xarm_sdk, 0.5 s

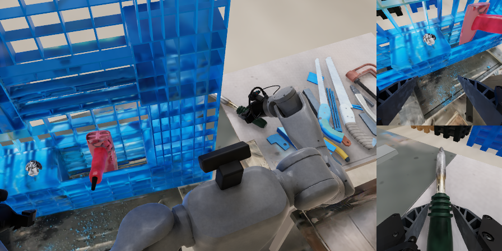R 489 -317 22, 58 32 -75, 49 -87 1, 43. L 260 495 259, 51 -29 -81, -51 -86 -1, 83. Camera -310 234 1276, 53 -21 -82, -37 -93 0
right.set_servo_cartesian([489.0, -317.1, 22.2, 179.4, -41.5, 29.7])
right.set_gripper_position(444)
left.set_servo_cartesian([260.0, 495.3, 259.2, -179.5, -35.8, -30.8])
left.set_gripper_position(850)

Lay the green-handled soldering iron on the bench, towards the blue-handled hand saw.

right.set_servo_cartesian([490.5, -316.8, 22.2, 179.1, -41.9, 30.0])
right.set_gripper_position(0)
